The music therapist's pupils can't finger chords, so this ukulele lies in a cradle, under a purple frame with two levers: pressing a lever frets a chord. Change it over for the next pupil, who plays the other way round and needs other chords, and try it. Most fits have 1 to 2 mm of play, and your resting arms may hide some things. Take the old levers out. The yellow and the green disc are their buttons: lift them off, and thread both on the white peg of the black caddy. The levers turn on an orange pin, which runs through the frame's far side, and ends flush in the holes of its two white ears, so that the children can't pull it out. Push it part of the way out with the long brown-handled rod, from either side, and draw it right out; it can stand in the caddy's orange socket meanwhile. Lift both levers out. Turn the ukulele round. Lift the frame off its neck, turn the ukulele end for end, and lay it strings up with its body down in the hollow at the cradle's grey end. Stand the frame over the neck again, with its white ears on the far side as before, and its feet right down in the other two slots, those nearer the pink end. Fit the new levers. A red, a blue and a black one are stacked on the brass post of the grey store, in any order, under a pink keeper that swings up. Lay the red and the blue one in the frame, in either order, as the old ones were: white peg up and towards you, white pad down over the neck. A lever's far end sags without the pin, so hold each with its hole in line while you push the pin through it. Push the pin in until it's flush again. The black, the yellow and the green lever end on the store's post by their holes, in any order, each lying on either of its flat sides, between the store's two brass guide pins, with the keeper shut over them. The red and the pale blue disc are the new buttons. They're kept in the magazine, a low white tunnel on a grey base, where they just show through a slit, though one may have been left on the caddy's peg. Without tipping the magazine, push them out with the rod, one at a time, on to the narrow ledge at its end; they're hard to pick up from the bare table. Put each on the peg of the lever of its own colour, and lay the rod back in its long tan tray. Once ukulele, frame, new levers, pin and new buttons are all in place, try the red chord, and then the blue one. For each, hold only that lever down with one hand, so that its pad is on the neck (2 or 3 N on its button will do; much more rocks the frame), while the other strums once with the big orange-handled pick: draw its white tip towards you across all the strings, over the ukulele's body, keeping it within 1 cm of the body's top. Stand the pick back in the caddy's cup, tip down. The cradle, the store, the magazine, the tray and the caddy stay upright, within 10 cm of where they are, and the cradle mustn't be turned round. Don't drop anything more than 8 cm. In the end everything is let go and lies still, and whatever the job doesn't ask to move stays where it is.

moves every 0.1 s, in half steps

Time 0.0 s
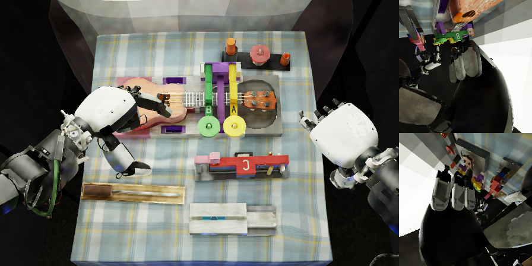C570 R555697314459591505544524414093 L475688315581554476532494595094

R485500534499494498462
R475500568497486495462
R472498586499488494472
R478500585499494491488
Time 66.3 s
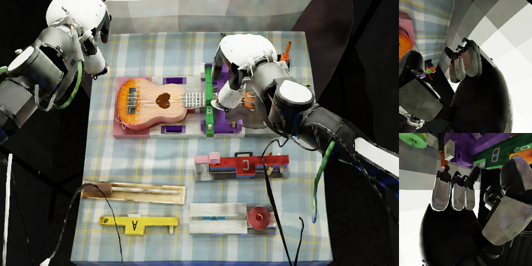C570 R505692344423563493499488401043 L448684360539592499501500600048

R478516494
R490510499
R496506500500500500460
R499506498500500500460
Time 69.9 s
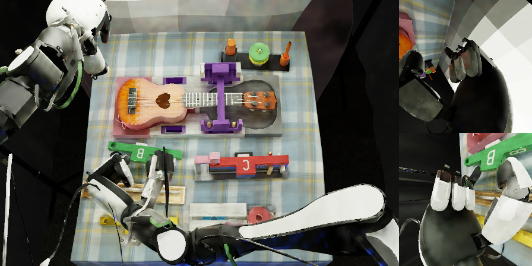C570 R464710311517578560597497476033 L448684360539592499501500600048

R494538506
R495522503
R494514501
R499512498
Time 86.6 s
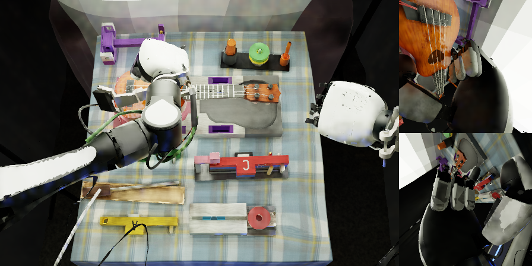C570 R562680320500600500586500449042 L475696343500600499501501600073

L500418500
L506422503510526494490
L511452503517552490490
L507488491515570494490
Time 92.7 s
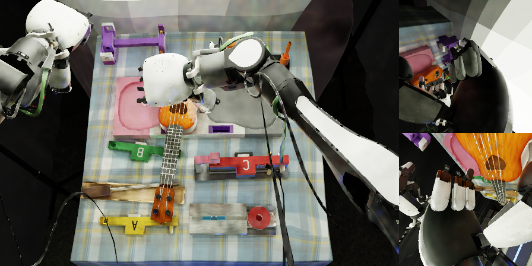C570 R485699340496596472599500486085 L433684355513599496524501597085

L501496502
L499496503
hold
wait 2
R501516502
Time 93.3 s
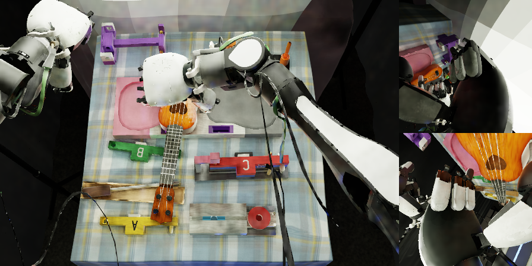C570 R485699340496596472599500486086 L434684356514599496524500597085

R504530502502500503500
R505536504
R504542495
R499526498
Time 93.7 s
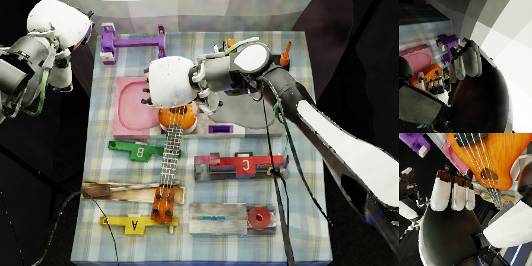C570 R486704341494596474599502485086 L434684356514599496524500597085

R496514498
R497506499500500500460
R498504497500500500460
R499504498502500499460
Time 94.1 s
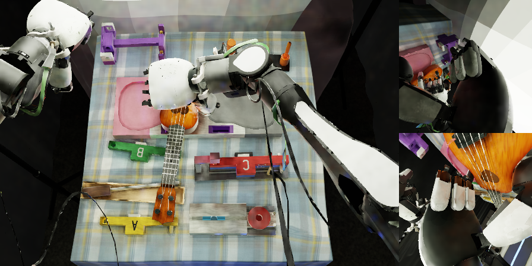C570 R486705341494596473599502485073 L434684356514599496524500597085

R499502498502500499460
R500502500500500500460
R500502500500500500460
hold
R500482500
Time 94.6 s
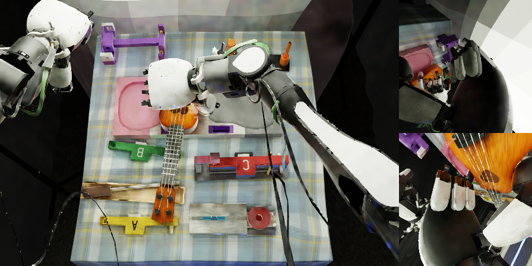C570 R486705341494596474599502485073 L434684356514599496524500597085

R500460500
R506458499500508504490
R512456505502520511490
R529474506501534513490
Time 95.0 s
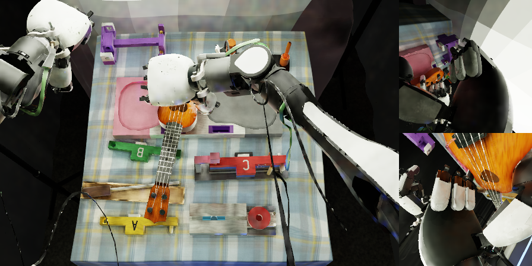C570 R486700341489596474597505477073 L434684356514599496524500597085

R539488507501544513490
R542494505498548513490
R543496502497548511490
R539492503498548508490
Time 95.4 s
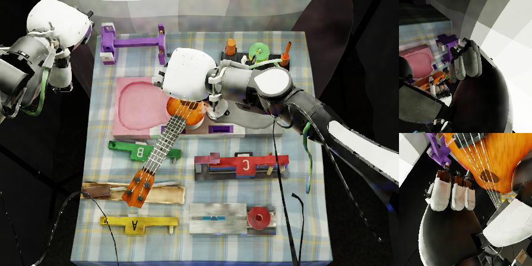C570 R493699342474594479585512448073 L434684356514599496524500597085

R539492503496548505490
R546492503503556498490
R553492504511564491490
R549492501505560493490
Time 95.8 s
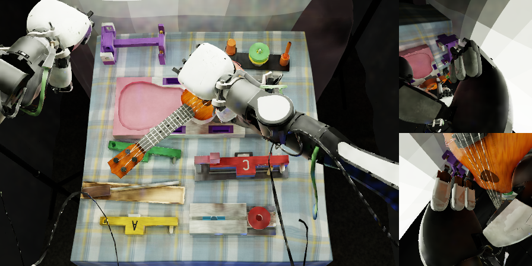C570 R502698343471595493559512420073 L434684356514599496524500597085

R536494498496552498490
R528494500494548501490
R526490505494548501490
R526490505493548500490
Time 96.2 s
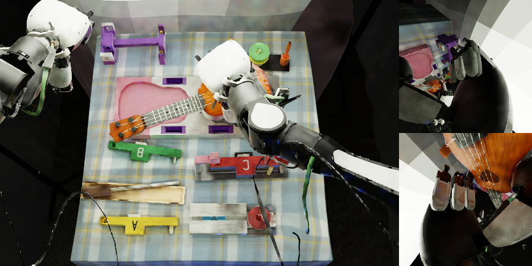C570 R511698343470595498528507404073 L434684356514599496524500597085

R521492504492548498490
R515502503492542498490
R511512503492538498490
R507512505495524499490
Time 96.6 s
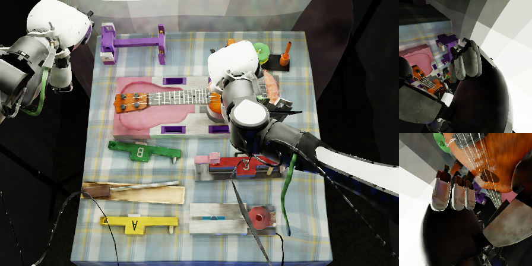C570 R514700343472596500502501400073 L434684356514599496524500597085

R500510504499508498490
R495508503
R497510502
R498510504
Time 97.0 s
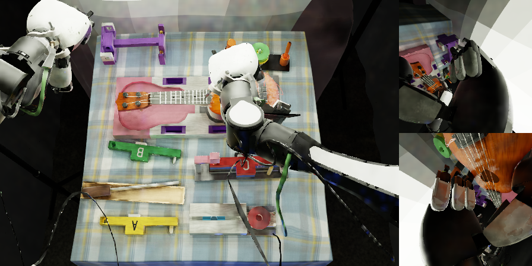C570 R514702343473596500500500400073 L434684356514599496524500597085

R498510504
R498504504
R497500502
R498496504
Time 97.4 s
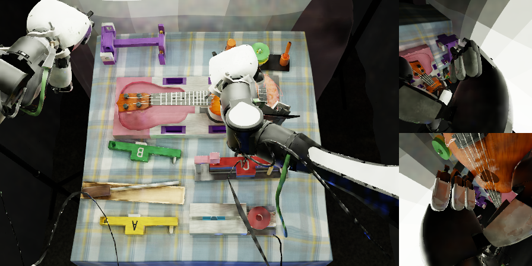C570 R514703343473596500500500400073 L434684356514599496524500597085

R498496504
R498496504
R498496504
R498496504
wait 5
R498506501501502502490
R498512501
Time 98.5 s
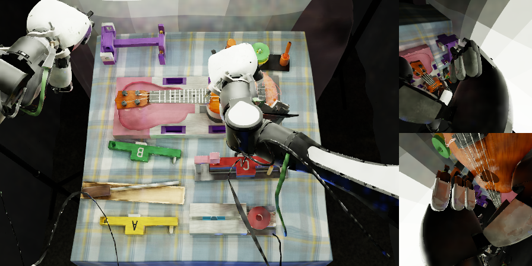C570 R514703344471596501500501400073 L434684356514599496524500597085

R500520500
R502526499
R502520499
R502514499
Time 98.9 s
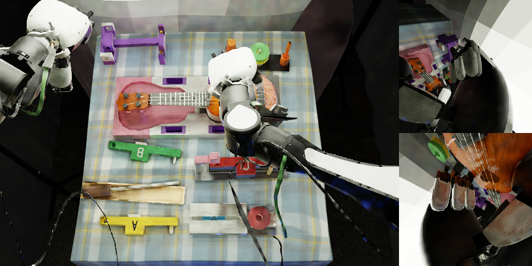C570 R514706344471596501499501400073 L434684356514599496524500597085

R502506499
R502504499
R502504499
R502504499
R501504497
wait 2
R501502497500502500521 L522510522500492504475
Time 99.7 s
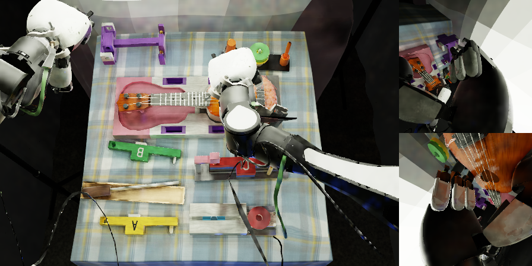C570 R514707344472596502499501400073 L434684356514599497523500597084

R499500498500502500521 L544520544502484508475
R500498500500502500518 L580530565501480513460
R500498500500500500511 L606538574499480514463
R500492500500500500507 L615540578499480514474
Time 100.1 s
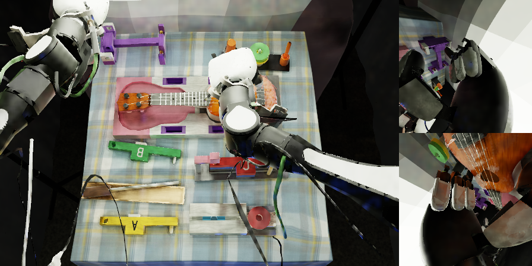C570 R514707344472596502499502400085 L443687369506600501506499600042

R500488500500500500505 L613542575498480513487
R500464493500500504500 L585546550498486508500
R499446482500498512500 L559550526499494505500
R502446448500490535471 L532536507
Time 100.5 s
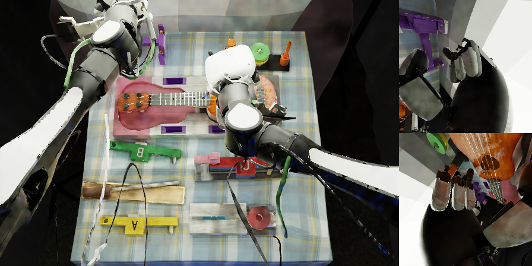C570 R511700341464593501501502400084 L457695377502600501499499600034

R509458416500486556471 L507518500
R518470392499482561460 L497504499
R527474387499482558465
R526474390501482557476
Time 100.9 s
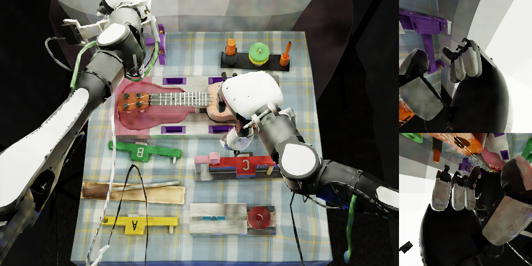C570 R508692323425566495511505401041 L457696377500600500498500600034

R525476393501482553488
R513494423501486534500
R496508449503492517500
R492510479
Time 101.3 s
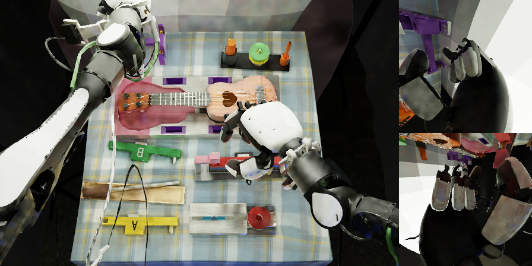C570 R510691311413549490516508402034 L457696377500600500498500600034

R493502492
R496500498
hold
hold
L496514500
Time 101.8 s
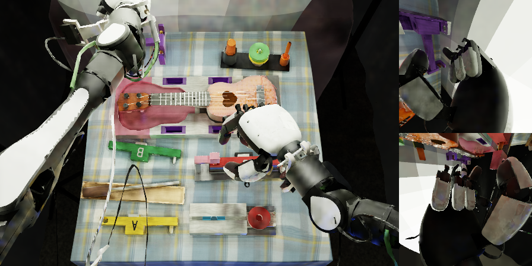C570 R509691310413548490517509402034 L457696378500600500498500600034

L491528501500498500500
L490536499
L492538498
L502526499
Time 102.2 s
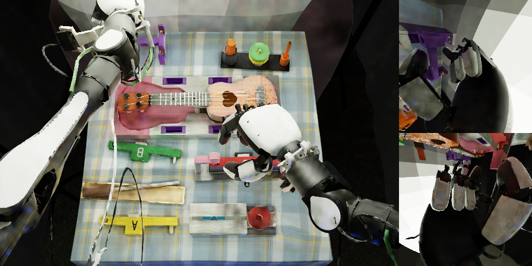C570 R509691310413548490516509402034 L453701378500600501495499600034

L509514499
L509506499500502500468
L504504500502500499468
L503504498500500500481
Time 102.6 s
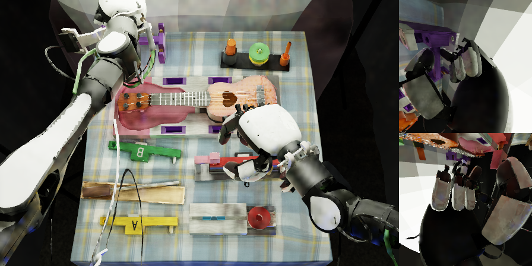C570 R509691310413548490516509402034 L454702378500600501495499600013

L503504498500502500491
L502502499500502500491
L502502499500502500491
L503504498
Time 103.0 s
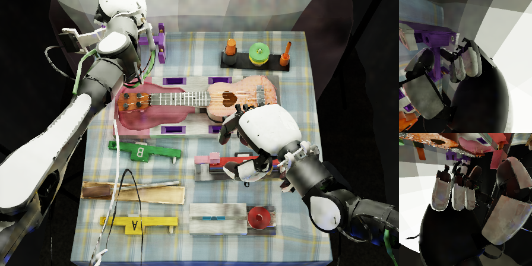C570 R509691310413548490516509402034 L454702378500600501496499600013

L503504498
L502502499
hold
hold
L502480499
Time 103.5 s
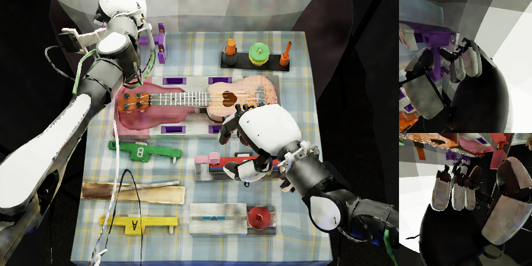C570 R509691310413548490516509402034 L454702378500600501496499600013

L500458500
L501440502
L503428505
L501426502507512500491
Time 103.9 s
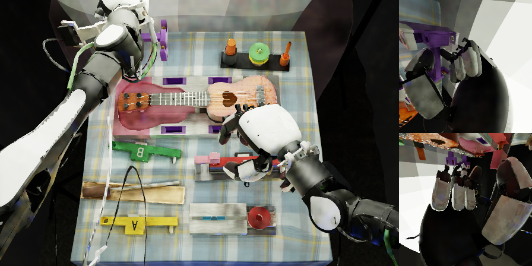C570 R509691310413548490516509402034 L456696376500600499498501600013

L504432495511526503491
L511456484515542503491
L515476478518552503491
L518490468516558500491
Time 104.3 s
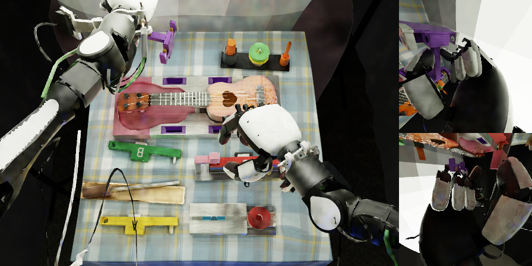C570 R509691310413548490516509402034 L460687375498600509524491597013

L517496462512558497491
L518496459507556491491
L518494459505554488491
L525490460505560493491
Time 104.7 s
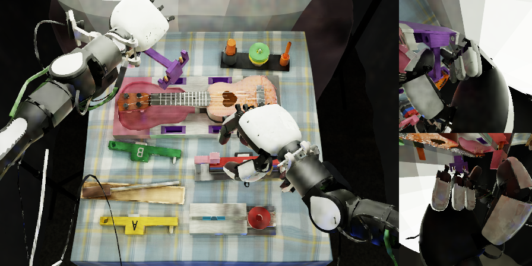C570 R509691310413548490516509402034 L467689366509599513563484576013

L530490459506566499491
L529492462504562502491
L526492469502554503491
L528492472501550506491
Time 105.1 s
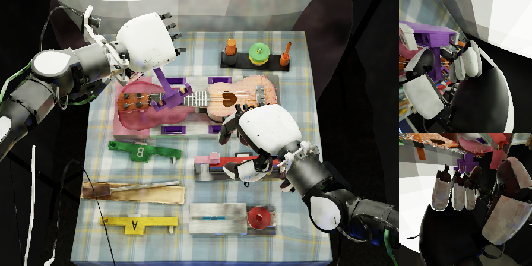C570 R509691310413548490516509402034 L473689357510599510589486543013

L531488475499550505491
L541488471493554509491
L547486470493556511491
L542500480493542509491
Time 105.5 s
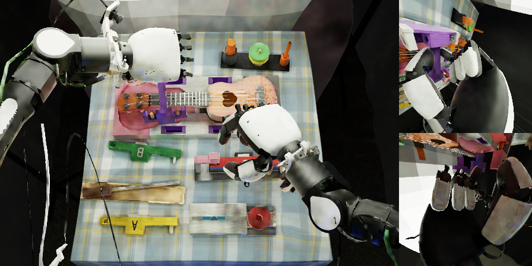C570 R509691310413548490516509402034 L478689350505600502599495510013

L537512488495528503491
L520518498499512503491
L509512504
L505508504
